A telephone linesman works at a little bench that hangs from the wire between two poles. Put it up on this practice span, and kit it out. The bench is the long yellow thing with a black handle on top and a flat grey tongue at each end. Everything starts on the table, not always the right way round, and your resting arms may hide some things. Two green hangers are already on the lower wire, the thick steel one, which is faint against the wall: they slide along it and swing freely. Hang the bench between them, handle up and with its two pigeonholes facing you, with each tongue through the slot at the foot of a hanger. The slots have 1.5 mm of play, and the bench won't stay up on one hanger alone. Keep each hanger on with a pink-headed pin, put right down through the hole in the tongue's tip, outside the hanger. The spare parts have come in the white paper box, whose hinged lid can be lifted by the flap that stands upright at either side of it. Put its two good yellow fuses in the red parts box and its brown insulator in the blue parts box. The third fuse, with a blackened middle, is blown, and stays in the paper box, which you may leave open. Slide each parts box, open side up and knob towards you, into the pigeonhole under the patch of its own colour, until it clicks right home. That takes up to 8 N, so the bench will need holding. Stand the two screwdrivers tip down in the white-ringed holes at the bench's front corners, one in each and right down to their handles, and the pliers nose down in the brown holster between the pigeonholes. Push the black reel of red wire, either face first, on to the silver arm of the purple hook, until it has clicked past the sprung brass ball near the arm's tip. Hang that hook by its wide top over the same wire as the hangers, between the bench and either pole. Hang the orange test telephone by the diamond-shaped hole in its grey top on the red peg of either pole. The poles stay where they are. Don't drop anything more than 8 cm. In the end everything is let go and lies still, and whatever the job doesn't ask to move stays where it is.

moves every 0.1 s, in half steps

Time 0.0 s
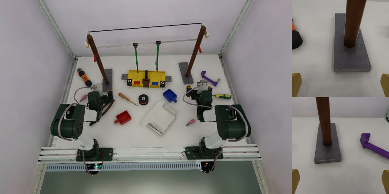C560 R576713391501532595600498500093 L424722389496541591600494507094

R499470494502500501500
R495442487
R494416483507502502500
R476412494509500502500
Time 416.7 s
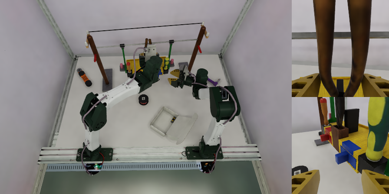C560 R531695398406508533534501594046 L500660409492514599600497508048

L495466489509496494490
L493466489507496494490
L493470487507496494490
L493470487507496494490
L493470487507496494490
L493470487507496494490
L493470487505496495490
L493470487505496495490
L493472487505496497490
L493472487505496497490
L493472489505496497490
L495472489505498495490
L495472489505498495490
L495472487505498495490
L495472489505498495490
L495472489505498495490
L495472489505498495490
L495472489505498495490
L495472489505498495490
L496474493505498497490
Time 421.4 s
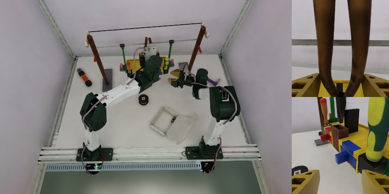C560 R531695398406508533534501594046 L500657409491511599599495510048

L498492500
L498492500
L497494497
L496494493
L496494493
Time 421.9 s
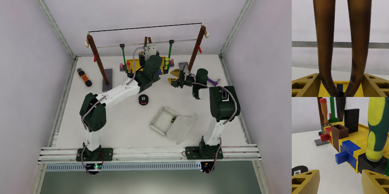C560 R531695398406508533534501594046 L500656409491511599599495510048

L499498494
L501506498
L504512499
L504512499
L504512499
L504512499
L504512499
L504514499
L504512499
L504512499
L504512499
L504512499
L504512499
L504512499
L504512499
L502512500
L502512500
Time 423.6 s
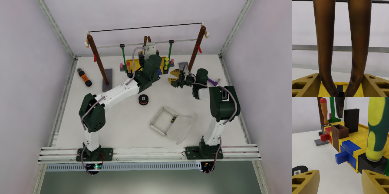C560 R531695398406508533534501594046 L500654408491510599599494510048

L500512502
L500512502
L500512502
L500512502
L500512502
L500512502
L500512500
L500520502
L503526503
L504534507
L504536509
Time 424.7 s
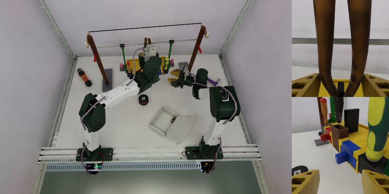C560 R531695398406508533534501594046 L500658408491511599599495510048

L507550511498500500490
L507558513
L508560515
L508556515
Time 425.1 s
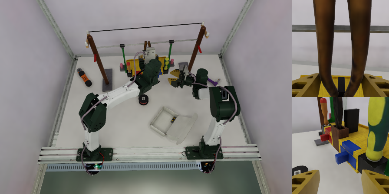C560 R531695398406508533534501594046 L499662408491511599599495510048

L508556515
L508554515
L507556513
L509550512
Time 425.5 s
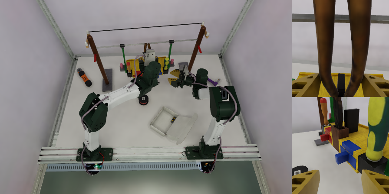C560 R531695398406508533534501594046 L499665408491511599599495510048

L507550513
L507550511498500500490
L505554511
L505554511
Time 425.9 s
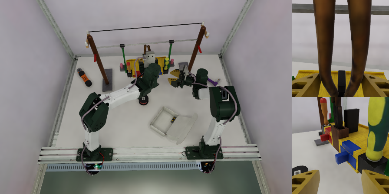C560 R531695398406508533534501594046 L499668407491510599599494510048

L505544511
L507540513
L509536512
L507536513
